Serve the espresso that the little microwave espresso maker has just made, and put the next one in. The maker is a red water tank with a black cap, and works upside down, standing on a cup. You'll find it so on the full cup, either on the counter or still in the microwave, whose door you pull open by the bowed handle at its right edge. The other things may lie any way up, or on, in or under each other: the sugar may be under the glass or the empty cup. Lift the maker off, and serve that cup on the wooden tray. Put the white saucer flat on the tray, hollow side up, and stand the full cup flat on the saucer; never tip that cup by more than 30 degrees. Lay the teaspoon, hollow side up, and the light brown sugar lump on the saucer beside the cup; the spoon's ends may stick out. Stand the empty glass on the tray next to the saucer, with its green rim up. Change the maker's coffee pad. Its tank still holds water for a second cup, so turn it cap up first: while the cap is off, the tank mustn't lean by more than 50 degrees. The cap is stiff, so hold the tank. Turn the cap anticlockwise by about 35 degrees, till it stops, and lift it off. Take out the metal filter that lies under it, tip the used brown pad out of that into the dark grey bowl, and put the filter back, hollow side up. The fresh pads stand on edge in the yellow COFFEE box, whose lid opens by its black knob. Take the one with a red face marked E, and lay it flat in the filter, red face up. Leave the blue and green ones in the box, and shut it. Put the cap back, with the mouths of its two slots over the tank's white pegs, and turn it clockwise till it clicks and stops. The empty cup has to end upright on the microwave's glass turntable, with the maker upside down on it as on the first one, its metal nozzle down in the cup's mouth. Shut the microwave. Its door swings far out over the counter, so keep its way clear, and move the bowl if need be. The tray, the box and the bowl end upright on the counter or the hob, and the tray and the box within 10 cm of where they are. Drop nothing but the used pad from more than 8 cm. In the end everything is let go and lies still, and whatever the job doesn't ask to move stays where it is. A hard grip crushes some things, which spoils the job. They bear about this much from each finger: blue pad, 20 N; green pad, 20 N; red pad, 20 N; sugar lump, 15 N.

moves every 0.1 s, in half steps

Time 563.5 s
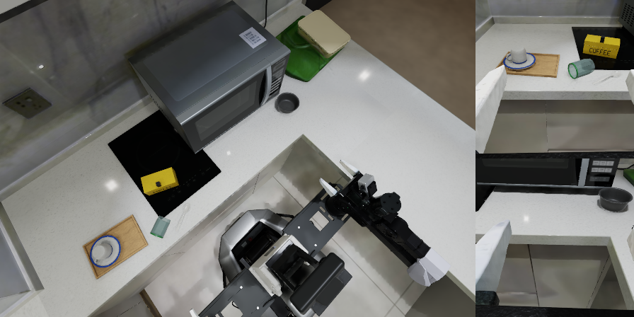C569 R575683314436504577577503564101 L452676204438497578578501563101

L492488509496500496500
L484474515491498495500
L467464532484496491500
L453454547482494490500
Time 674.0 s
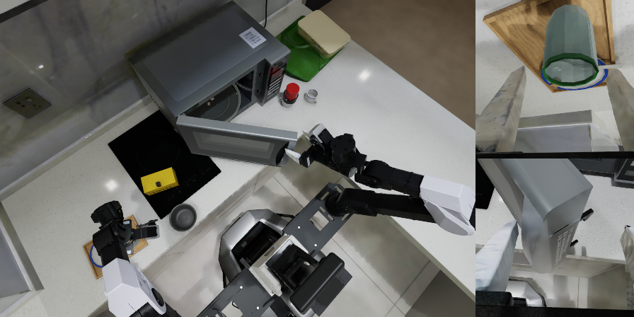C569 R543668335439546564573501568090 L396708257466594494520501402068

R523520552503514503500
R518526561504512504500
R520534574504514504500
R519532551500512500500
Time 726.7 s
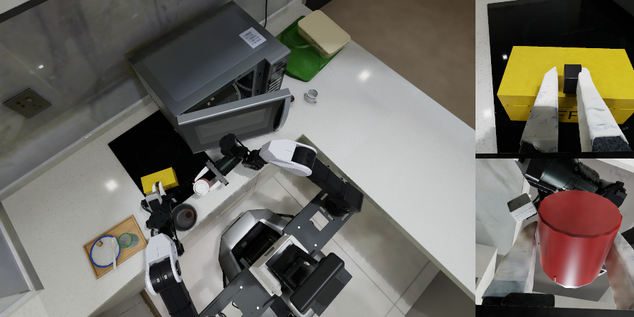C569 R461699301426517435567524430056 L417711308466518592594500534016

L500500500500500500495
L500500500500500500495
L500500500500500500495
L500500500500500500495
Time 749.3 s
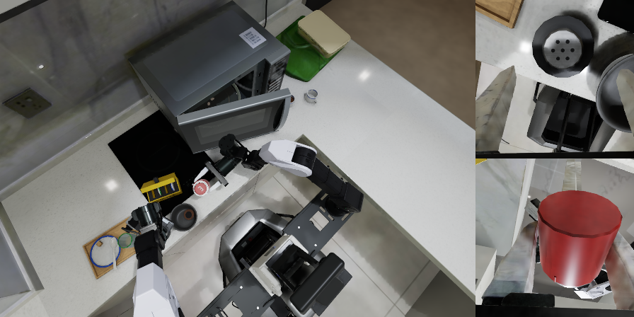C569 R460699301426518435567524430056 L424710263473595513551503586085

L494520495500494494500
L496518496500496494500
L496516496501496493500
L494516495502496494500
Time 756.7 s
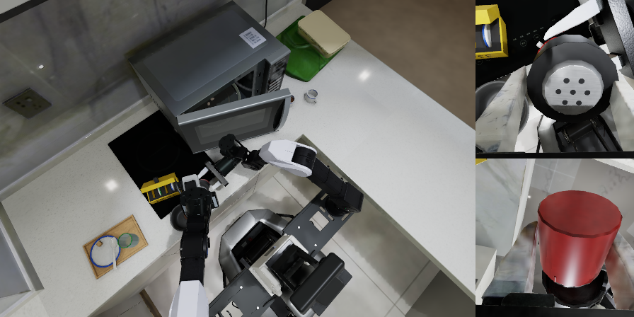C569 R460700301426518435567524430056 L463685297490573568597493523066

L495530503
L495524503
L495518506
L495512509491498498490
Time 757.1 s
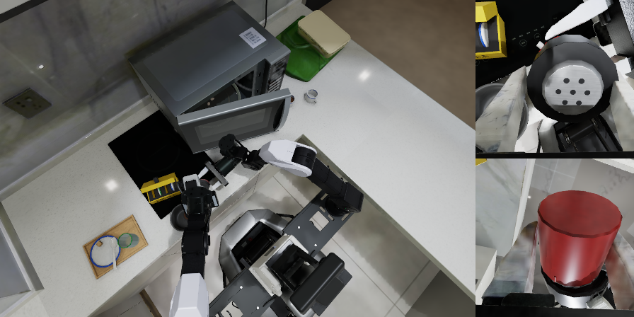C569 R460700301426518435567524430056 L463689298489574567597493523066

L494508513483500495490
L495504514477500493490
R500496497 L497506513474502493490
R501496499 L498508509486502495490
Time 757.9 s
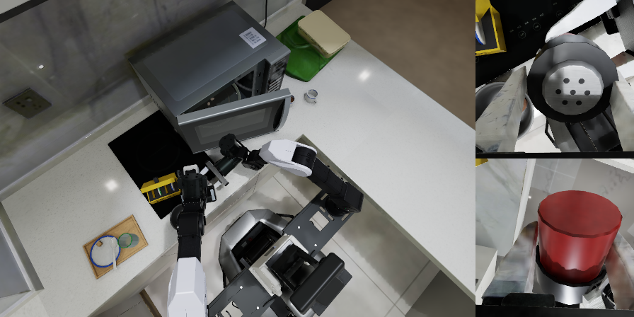C569 R461700301426518435567524430056 L462691300494583555598495518066

L499520501498492496490
L500516500497492497490
L500512497
L501510499
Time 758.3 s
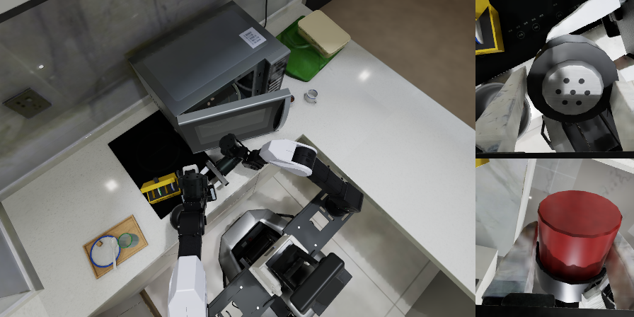C569 R461700301426518436567524429056 L462692301494583555598494521066

L499510499
L499510499
L499512499
L499510499
L500508497
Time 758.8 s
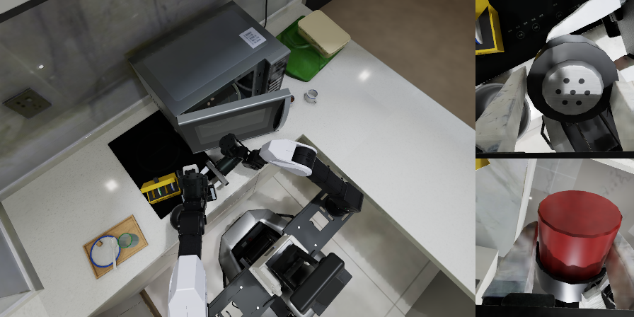C569 R461700302426518436567523429056 L462692301493583555598494521066

R499496499 L500506497
R499496499 L501506499
R499496499 L501506499
R499496499 L501506499
R499496499 L501504499
R499496499
R499496499 L499504499499508501490
R499496499 L499502499499514504490
R499496499 L499502499500522506490
R499496499 L500502497501528508490
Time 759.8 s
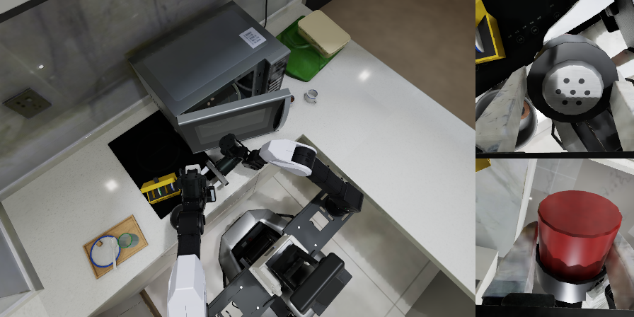C569 R461701302425518436567524429056 L462693301497583556600498509066

R500494497 L500502497499530510490
R500494497 L500500497499532510490
R501494499 L500500497498532509490
R500496500 L499502499498532509490
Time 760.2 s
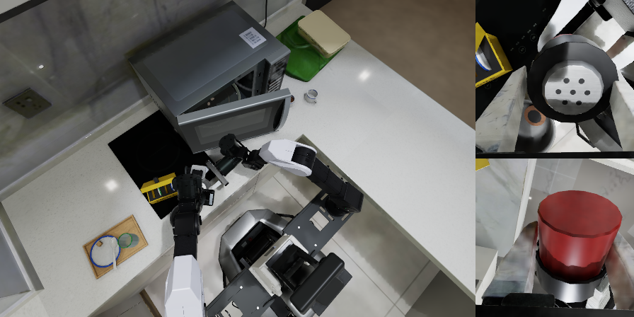C569 R461700302426518436567524429056 L462693301503583556599506485066

R500496500 L499502499499532510490
L499502499499532510490
L500502500498518506490
hold
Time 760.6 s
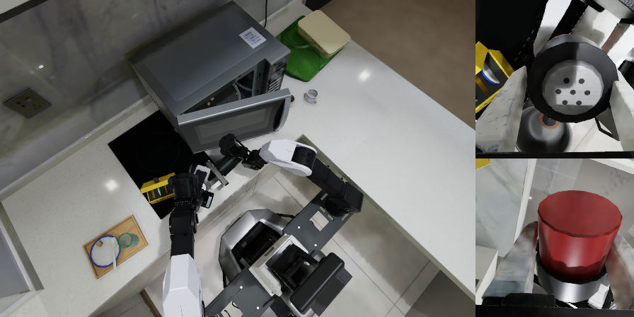C569 R461700302426518436567524429056 L463692301507584555594512469066

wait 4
L499504499
hold
L499504499499504501490
L499504499499508501490
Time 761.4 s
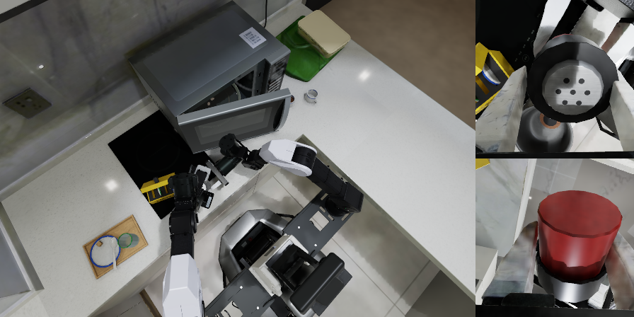C569 R461700302426518436567524429056 L463692301508584554594513468066

L499504499499510501490
L499504499497510503490
L497504500497508503490
L497504500499508501490
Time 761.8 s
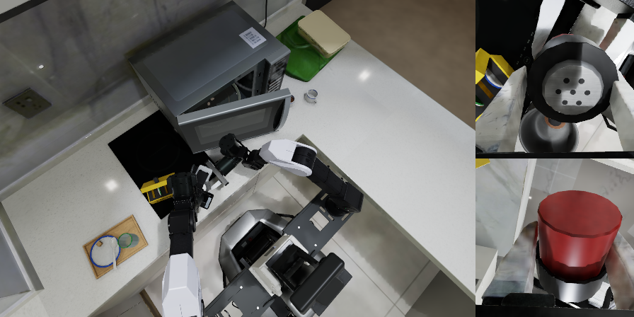C569 R461700302426518436567524429056 L463692301509584554591515462066

L497504500500510503490
L497506500500510503490
L500500500500500500490
L500500500500500500490
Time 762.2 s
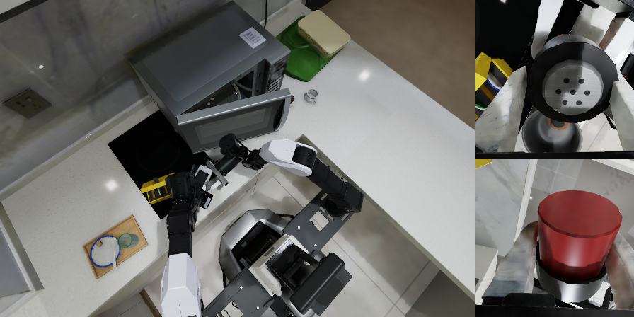C569 R460700302425518436566524429056 L463692301510584554590515459066

hold
hold
hold
L500500500500502500521
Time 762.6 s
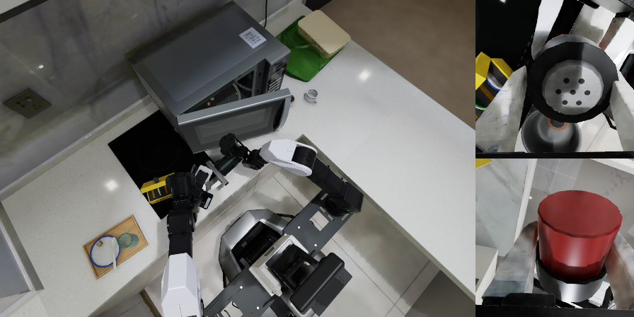C569 R461700302426518436567524429056 L463692301511584554590515459067

L500500500500500500521
L497500500501500501517
R499520507500506494490 L499490501
R499530510498506493490 L499482504
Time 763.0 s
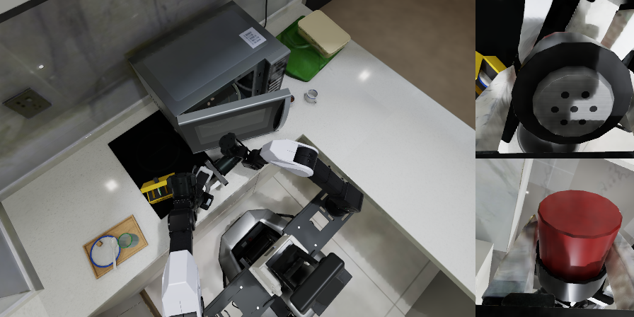C569 R460697301426516435567527431056 L463695300511585552590513459085

R502526507498504493490 L499482504
R502518504500502494490 L497490503
R501508501 L499494501
L499496501
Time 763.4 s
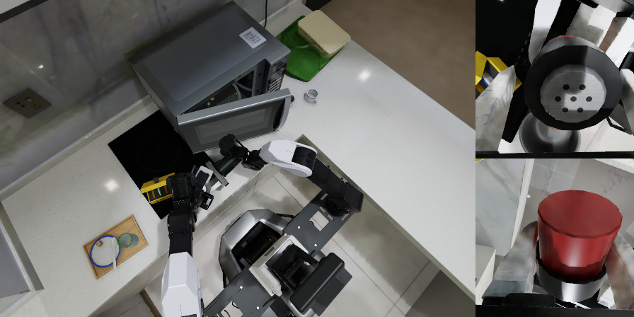C569 R461699301426518435567524430056 L463693301511584553590514459085

hold
hold
hold
L498476490
L496452478
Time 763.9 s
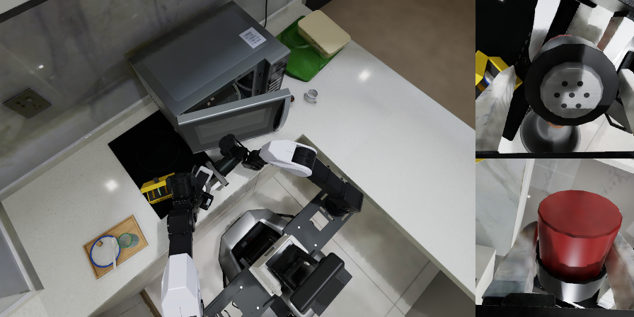C569 R461699301426518435567524430056 L463691299511584553590515458085

L482438478500488497496
L469442483500474494500
R506504511506504500490 L447468496501466493481
R511506521513508501490 L431490506501464493483
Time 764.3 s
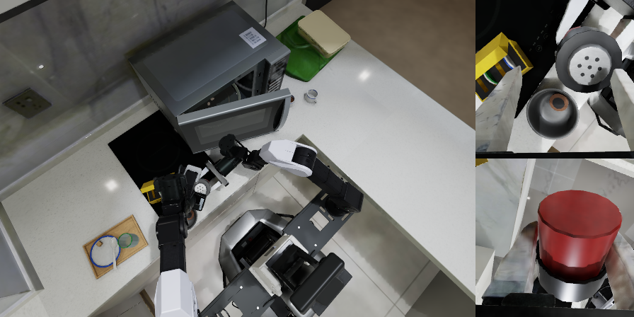C569 R461701302425520437566527430056 L456681298505583555596511475071

R511500518508506499490 L445504505498476496491
R524496524513508501490 L447514509498478496483
R537500530523512501490 L438516512498474493484
R539500532521512500490 L436516512498474496491
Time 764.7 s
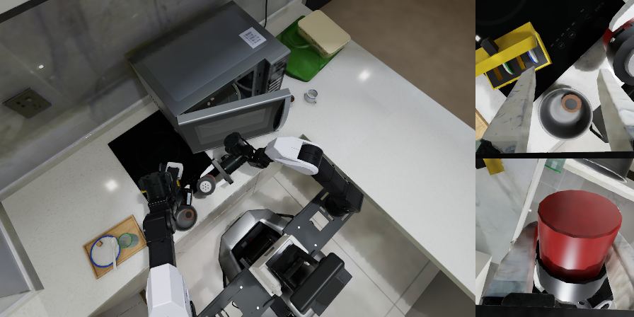C569 R466703306421527445562535430056 L444682300498583555599508492051

R547488525521510500490 L431522514498472496483
R554484524524508503490 L432524517500472494483
R555480519523508504490 L434526514500474494491
R561478522526508504490 L434530514500472494500
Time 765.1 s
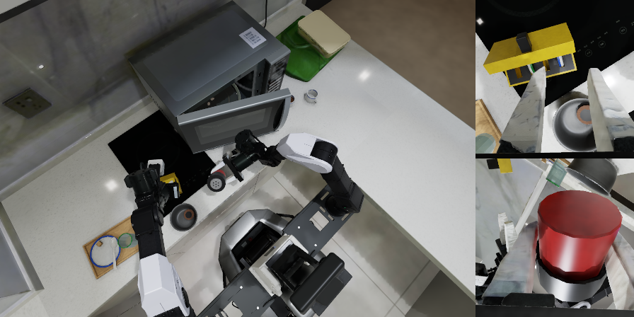C569 R475703311418536454558548434056 L432686303490583555599505511035

R569474521530506505490 L434532517501470493500
R558474519523506504490 L446530513500474494500
R558472519523506504490 L458540514497476495500
R568474520529506504490 L466548518498476493500
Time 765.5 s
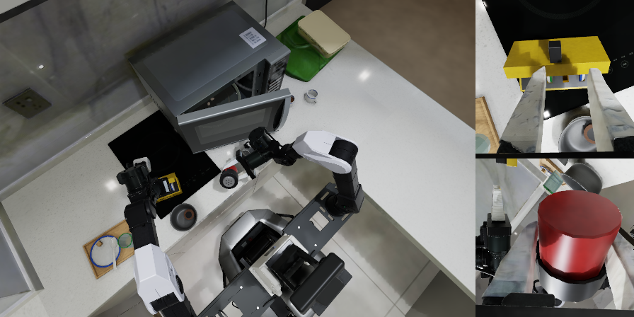C569 R487701314417542464555561443056 L422691306483583553596501529035

R562476517524506503490 L474546517500482494500
R562472517523506504490 L485530505497492497500
R567472521529504504490 L494512500
R564476519524506503490
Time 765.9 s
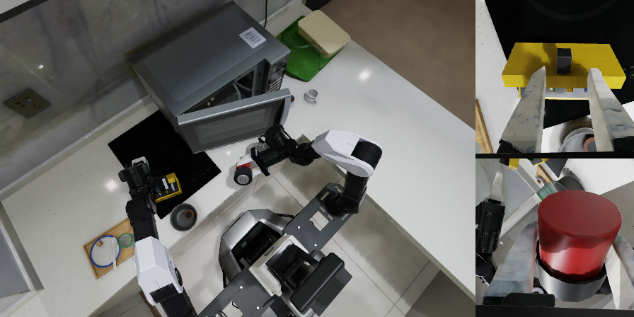C569 R499698318416547475553571453056 L420696308482584551594500534035

R562472520524506506490
R567474521530504505490
R561476522526506504490
R561474525524504506490
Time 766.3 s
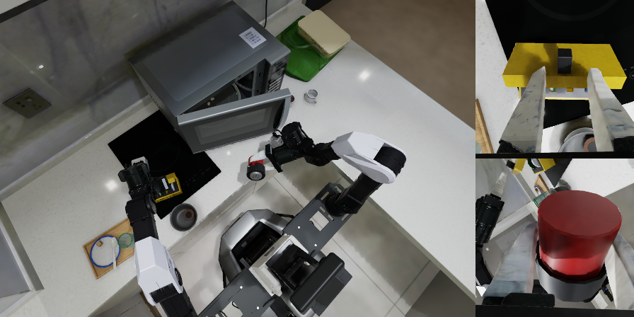C569 R511695322414549485551579467056 L420696308481584551594500534035

R567476527529504504490
R560478526524506503490
R558476528524504503490
R563478534529502504490
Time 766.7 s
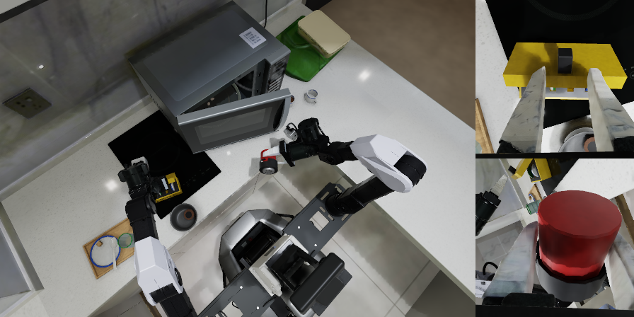C569 R522692327414550495550585483056 L419696308481584551594500534035

R559480533524504506490
R558482538523504504490
R561482540527500503490
R555482541524504503490
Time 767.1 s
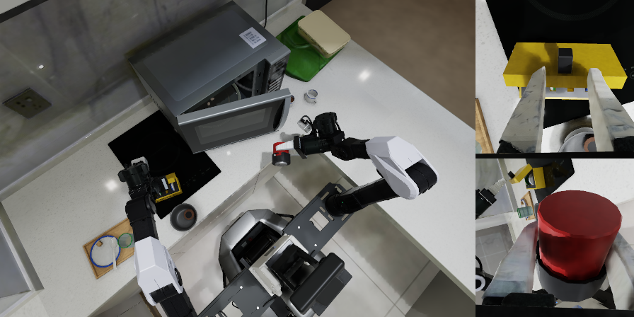C569 R534690334413549504549587500056 L419696308481584551594500534035

R554480545523504504490
R557482545527500503490
R551486545521504503490
R550488547523504504490
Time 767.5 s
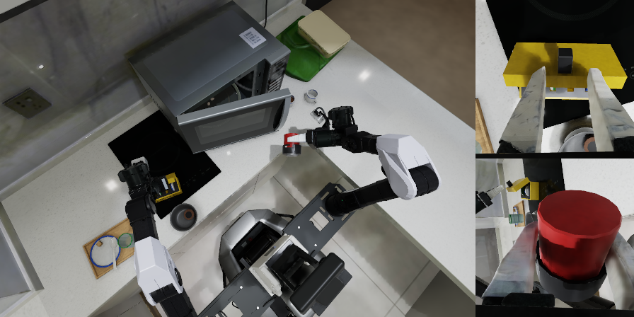C569 R543686342412546513547586518056 L419696308481584551594500534035

R554492550529500504490
R544496544520502502490
R541504550516504500490
R542504556523502501490
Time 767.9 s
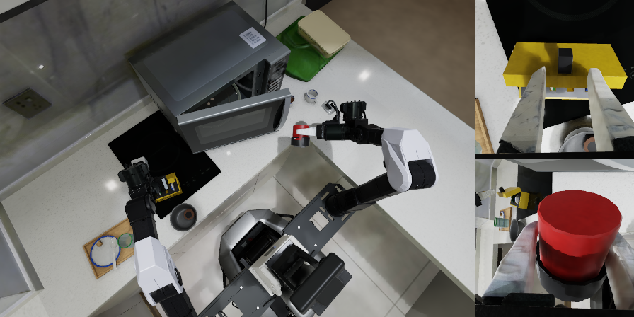C569 R552685351412542521547581536056 L419696308481584551594500534035

R540506557520504502490
R539508559517506502490
R539508564519504503490
R541508568520504502490
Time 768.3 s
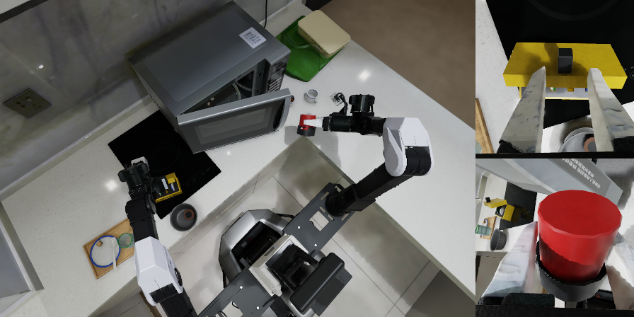C569 R559685363412538529548574548056 L419696308481584551594500534035

R529510549511504502490
R528510546511504502490
R532508555517502502490
R540506567520502502490
